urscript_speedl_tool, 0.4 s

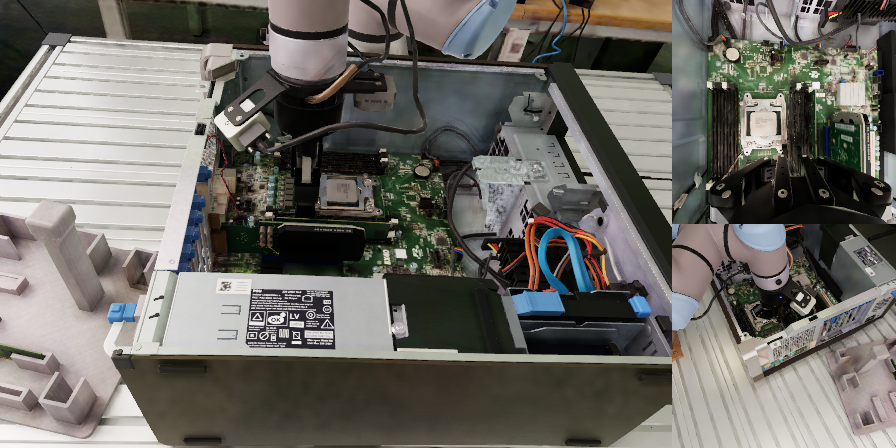R -2 449 443, 1 99 -12, 2 -12 -99, 15. Camera 492, 6 73 68, 100 -8 0

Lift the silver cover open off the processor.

speedl(in_tool([0.001, -0.007, -0.020, 0.00, -0.09, 0.00]), a=5)
rq_move(213)
